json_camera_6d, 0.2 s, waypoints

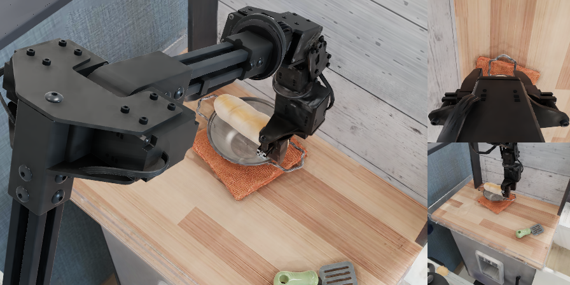R 78 -4 693, 1 57 82, -61 65 -44, 40. Camera 624, 0 -57 -82
{"arm": {"position": [0.078, -0.004, 0.693], "rotation": [0.791, 0.500, -0.353, -0.612, 0.654, -0.445], "gripper": 0.040}}

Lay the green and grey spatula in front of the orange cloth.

{"arm": {"position": [0.077, -0.013, 0.669], "rotation": [0.795, 0.497, -0.349, -0.607, 0.651, -0.456], "gripper": 0.040}}
